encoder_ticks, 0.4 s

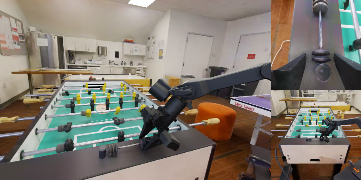R joints 11 132 107 -35 -21 -45, 537 165 142, 39 44 -81, 85 -51 14, 46. Camera 338 507 431, 58 -78 -25, -79 -61 6
2171,3548,3261,1654,1807,1533,46

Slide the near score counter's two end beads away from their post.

2172,3556,3267,1658,1808,1534,29
